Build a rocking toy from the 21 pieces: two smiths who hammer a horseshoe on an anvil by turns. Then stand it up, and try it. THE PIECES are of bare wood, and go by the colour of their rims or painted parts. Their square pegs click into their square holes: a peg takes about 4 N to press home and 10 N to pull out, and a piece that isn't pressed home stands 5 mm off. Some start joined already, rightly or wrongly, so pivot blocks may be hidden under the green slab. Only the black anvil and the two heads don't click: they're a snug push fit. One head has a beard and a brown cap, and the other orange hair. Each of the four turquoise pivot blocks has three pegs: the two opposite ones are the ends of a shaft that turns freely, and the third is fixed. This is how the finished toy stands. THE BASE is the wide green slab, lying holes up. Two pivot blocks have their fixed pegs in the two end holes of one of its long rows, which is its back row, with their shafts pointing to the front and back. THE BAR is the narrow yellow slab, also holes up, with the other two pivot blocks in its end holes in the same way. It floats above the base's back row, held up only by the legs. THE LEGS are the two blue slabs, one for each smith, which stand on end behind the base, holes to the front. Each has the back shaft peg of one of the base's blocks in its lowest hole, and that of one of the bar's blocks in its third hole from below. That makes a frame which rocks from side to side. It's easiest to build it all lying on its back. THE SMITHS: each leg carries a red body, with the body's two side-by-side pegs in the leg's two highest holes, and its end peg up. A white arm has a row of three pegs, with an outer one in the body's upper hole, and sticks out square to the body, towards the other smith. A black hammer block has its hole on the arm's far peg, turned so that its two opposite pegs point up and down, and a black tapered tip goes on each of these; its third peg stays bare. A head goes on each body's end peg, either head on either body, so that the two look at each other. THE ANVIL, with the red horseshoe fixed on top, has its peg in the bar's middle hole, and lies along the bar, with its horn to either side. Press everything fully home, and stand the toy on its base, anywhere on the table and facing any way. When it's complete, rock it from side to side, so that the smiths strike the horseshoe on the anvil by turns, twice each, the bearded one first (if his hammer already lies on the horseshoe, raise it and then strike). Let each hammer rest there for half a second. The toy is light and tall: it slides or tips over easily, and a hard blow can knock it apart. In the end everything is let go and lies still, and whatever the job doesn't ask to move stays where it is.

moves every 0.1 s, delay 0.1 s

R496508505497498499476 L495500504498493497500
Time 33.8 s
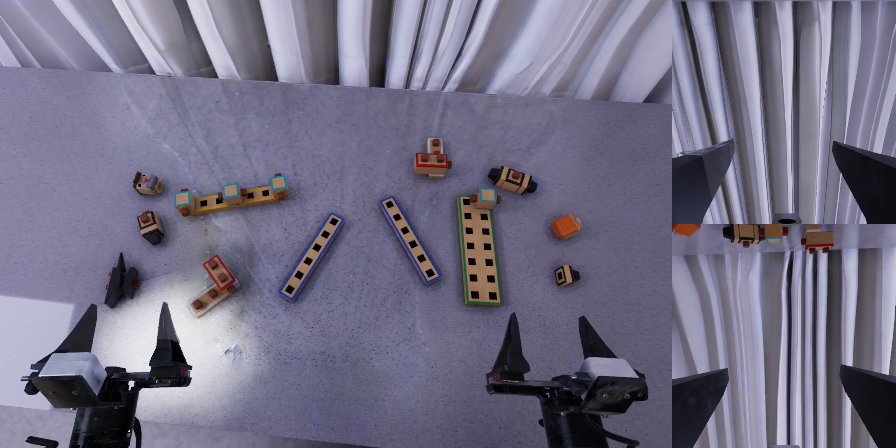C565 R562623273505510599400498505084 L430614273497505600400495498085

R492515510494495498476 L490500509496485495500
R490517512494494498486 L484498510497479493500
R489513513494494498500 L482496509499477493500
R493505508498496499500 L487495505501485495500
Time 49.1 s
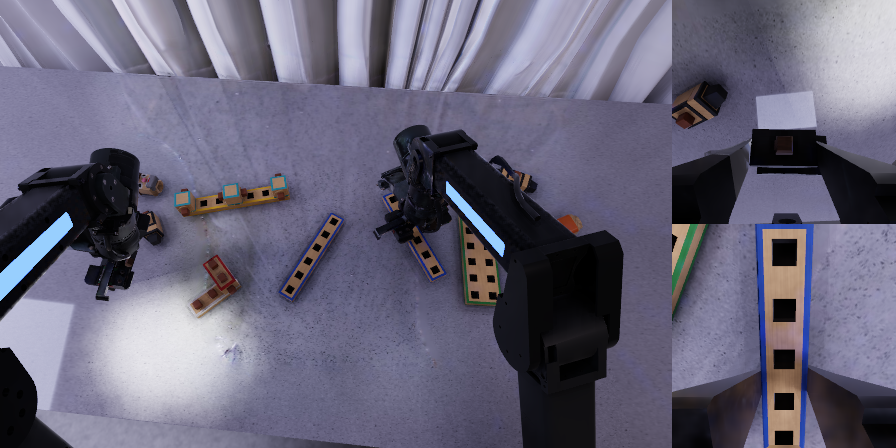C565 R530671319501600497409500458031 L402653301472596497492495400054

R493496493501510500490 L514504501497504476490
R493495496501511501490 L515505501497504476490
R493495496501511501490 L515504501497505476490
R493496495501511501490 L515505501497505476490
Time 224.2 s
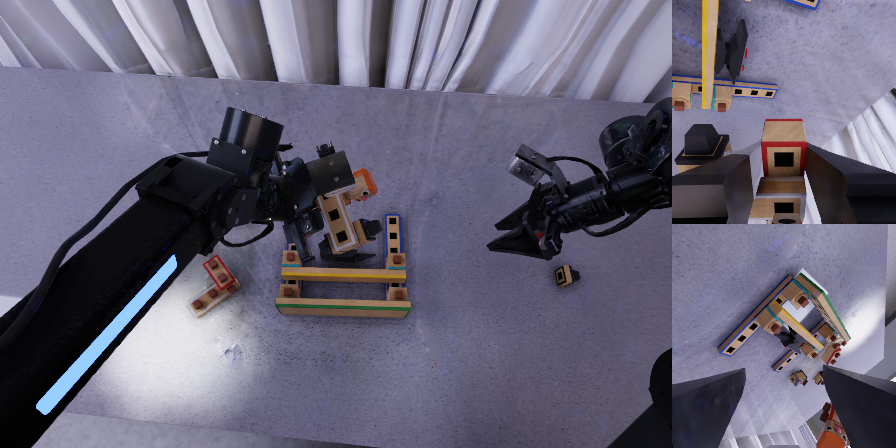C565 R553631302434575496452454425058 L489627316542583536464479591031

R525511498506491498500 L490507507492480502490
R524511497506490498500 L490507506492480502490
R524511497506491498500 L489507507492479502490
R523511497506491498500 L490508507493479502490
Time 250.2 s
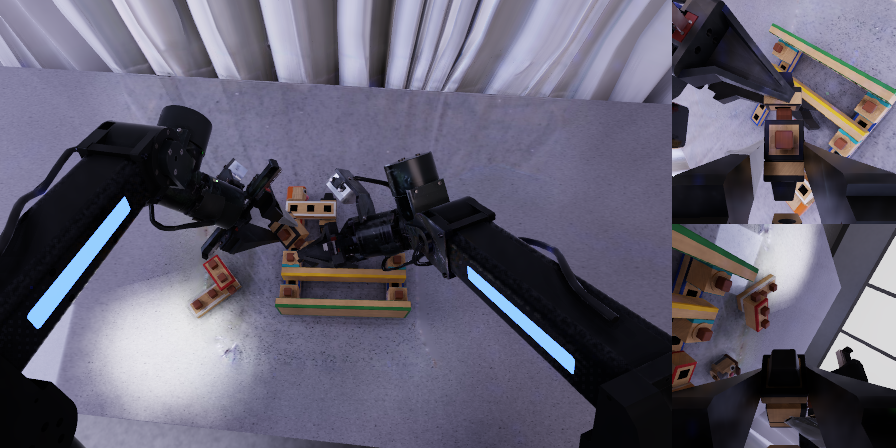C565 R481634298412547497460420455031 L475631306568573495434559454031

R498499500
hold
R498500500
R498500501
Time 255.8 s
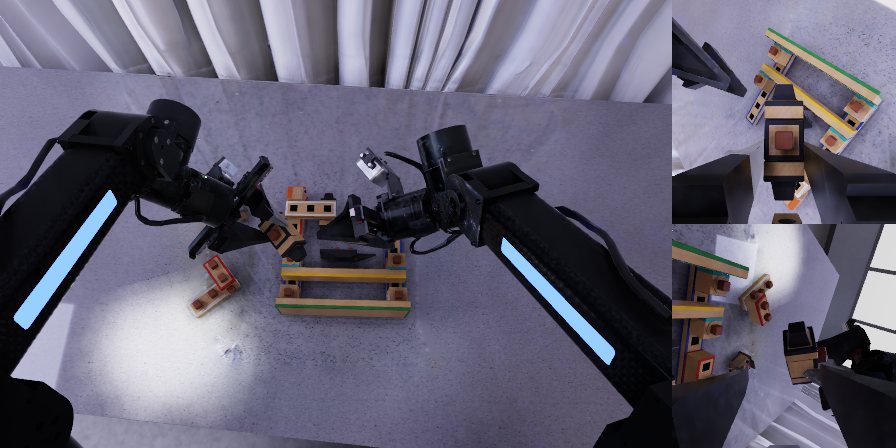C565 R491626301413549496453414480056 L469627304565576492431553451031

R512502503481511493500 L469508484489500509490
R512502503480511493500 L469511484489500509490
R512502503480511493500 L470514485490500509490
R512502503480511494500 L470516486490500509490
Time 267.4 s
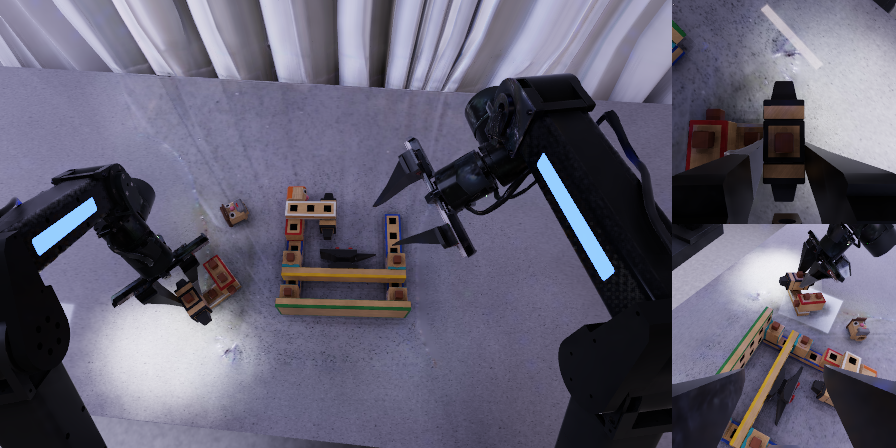C565 R511623302424561479460480589059 L428667289533585460422502438032

L486525509505504509490
L486525509505504509490
L486524509505504508490
L486524509505504508490
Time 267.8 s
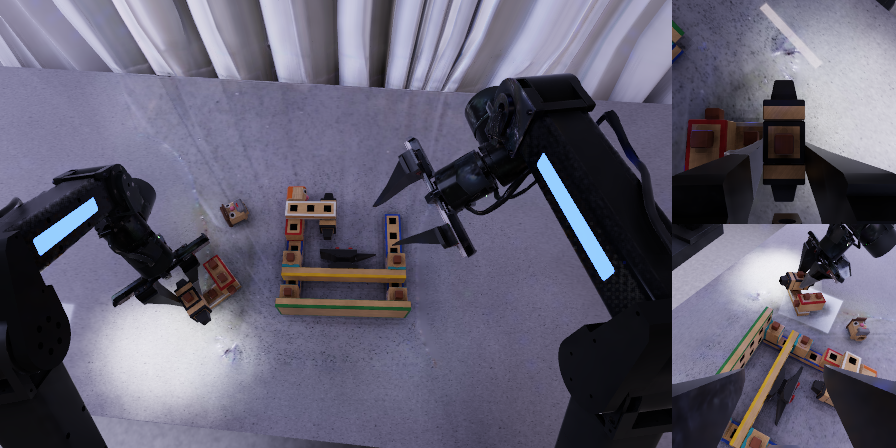C565 R511623302424561479460480589059 L428667289533586460422501438032

L486523508505504508490
L486523508505504508490
L486523508504504508490
L486523508504504508490
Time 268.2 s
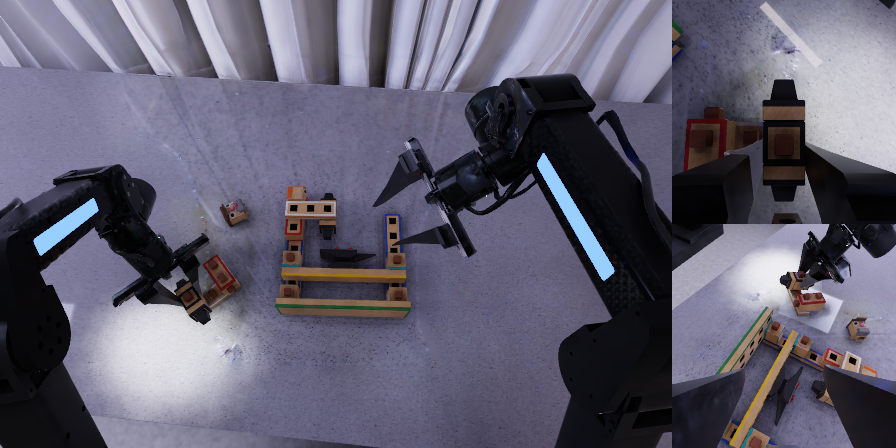C565 R511623302424561479460480589059 L428668289533586461422501438032

L486522508504504508490
L487522508504504508490
L487522508504504508490
L487522507505504508490
L487521507505504508490
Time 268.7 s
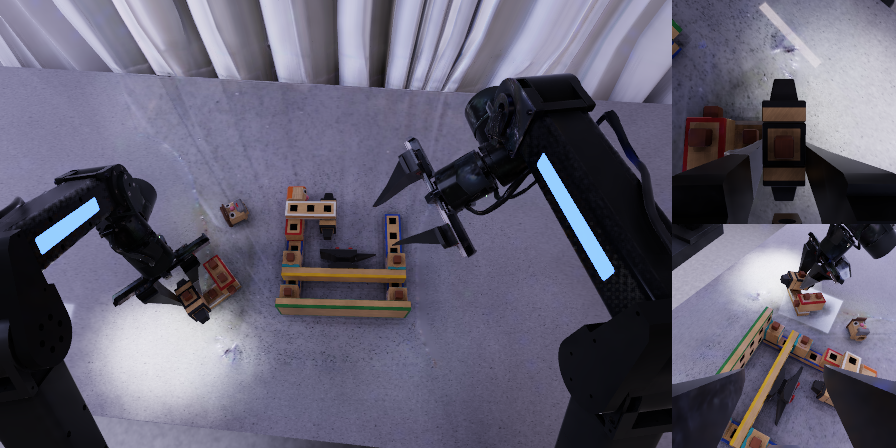C565 R511623302424561479460480589059 L428668289532586461422501438032

L487521507504504508490
L487521507504504507490
L487520507504503507490
L493509501501502504490
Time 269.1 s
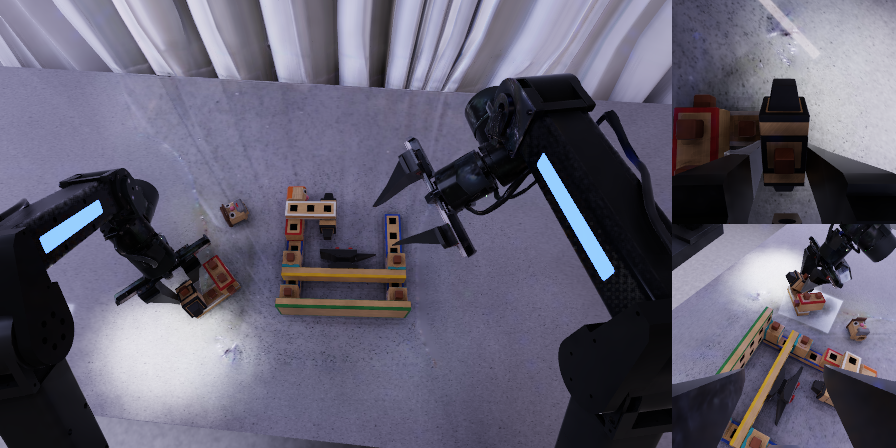C565 R511623302424561479460480589059 L427671291529588463421501439031

L493509501501502504490
L501494496498500500490
L508478492496497495490
L508473492496498495490
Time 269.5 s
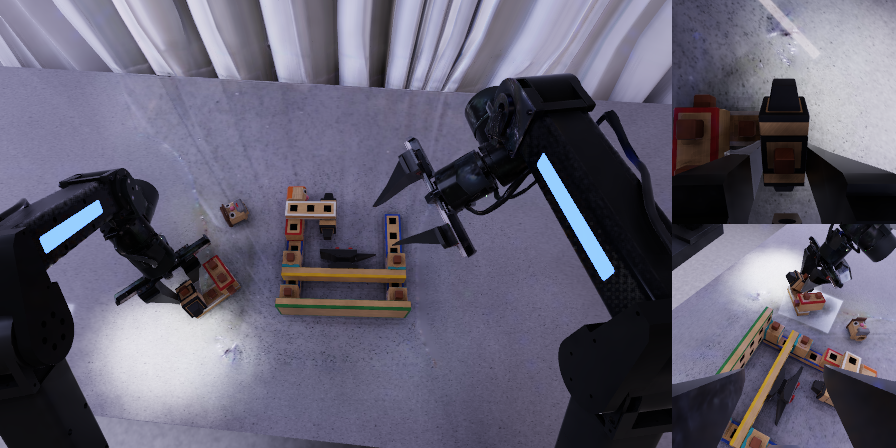C565 R511623302424561479460480589059 L427670290529587461421500439031

L507472494497498496490
L506482497505499502490
L507489496511499508490
L506493499515499512490
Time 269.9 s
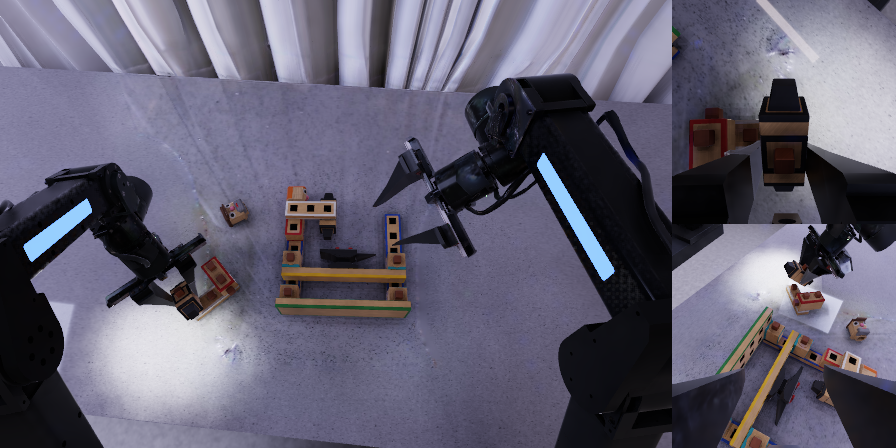C565 R511623302424561479460480589059 L427664287527590466421500438031

L505496502517499513490
L505497502517499513490
L503496503517499513490
L503495504517499513490
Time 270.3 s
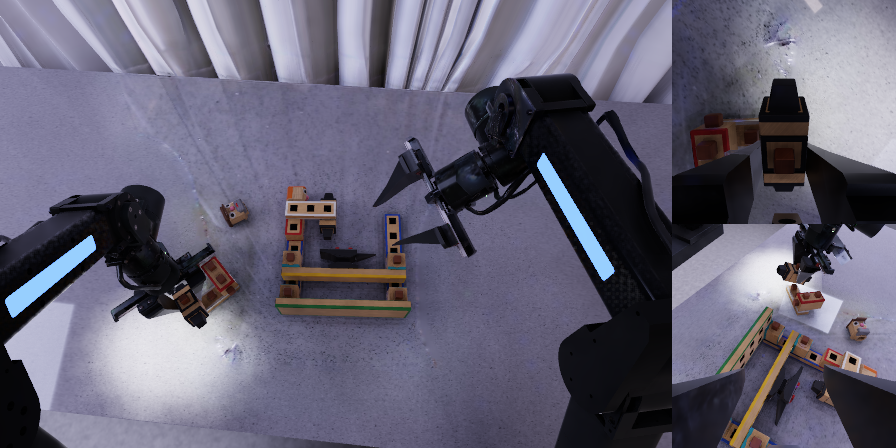C565 R511623302424561479460480589059 L429663286510598485421498439031

L503495503518499513490
L502496503512499508490
L501496505506499502490
L501496504
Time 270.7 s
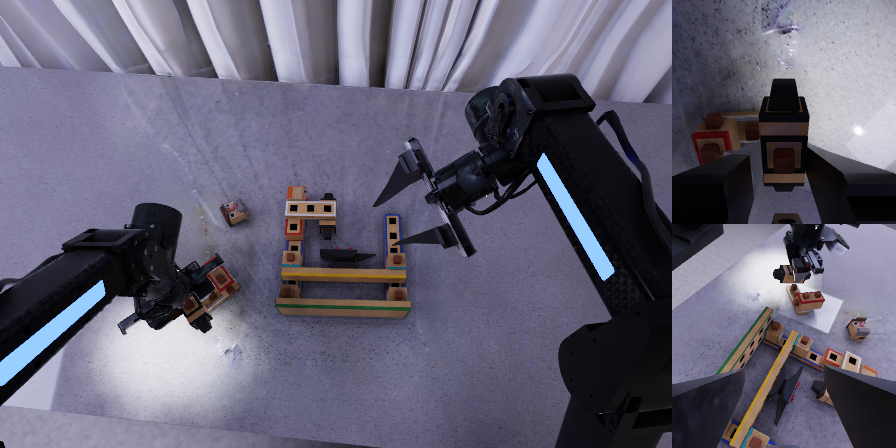C565 R511623302424561479460480589059 L430663286498600500421498439031

L502496502
L502496501
L502496501
L502497501
L502498500
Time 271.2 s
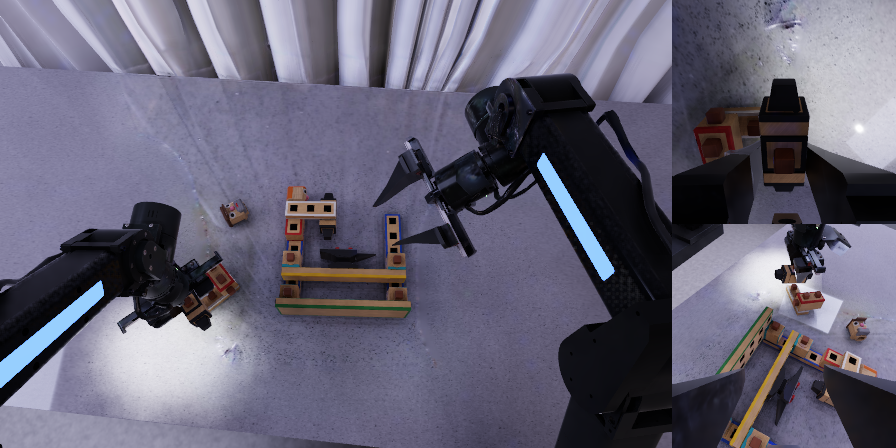C565 R511623302424561479460480589059 L430662287498600501421499438031

hold
hold
hold
hold
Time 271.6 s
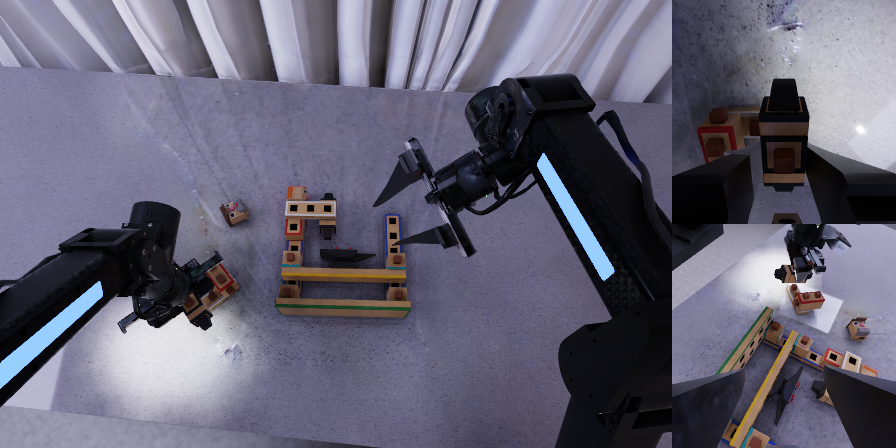C565 R511623302424561479460480589059 L430662287499600500421500438031

L498501501502498501490
L497502503503495502490
L497503503503496502490
L497503503502498502490
L498503501
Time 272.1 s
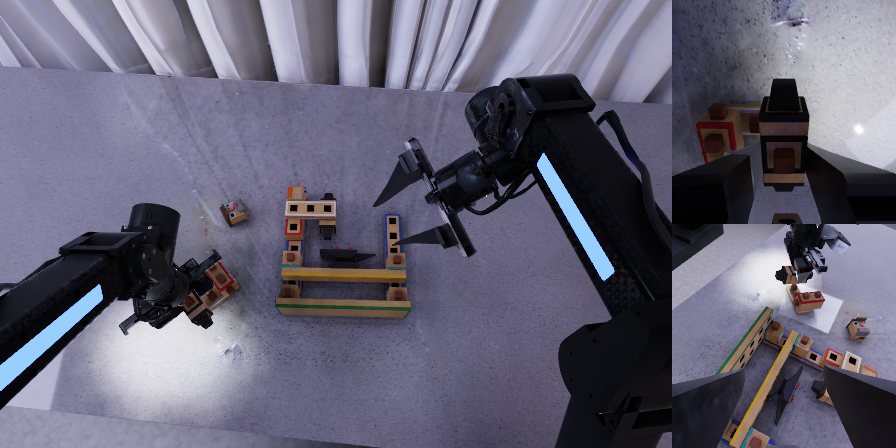C565 R511623302424561479460480589059 L430662287498600503424501435031

L498503501
L498502501
L498502501
L498502500
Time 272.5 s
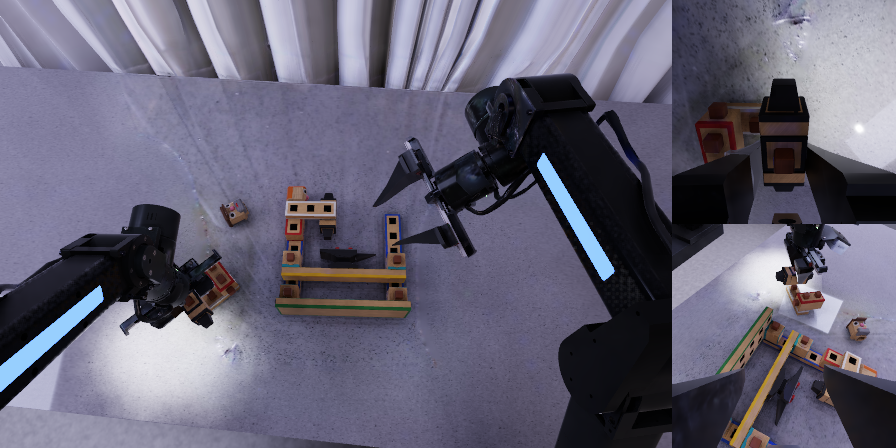C565 R511623302424561479460480589059 L430663287498600504424501435031

L498502500
L498502500
hold
hold
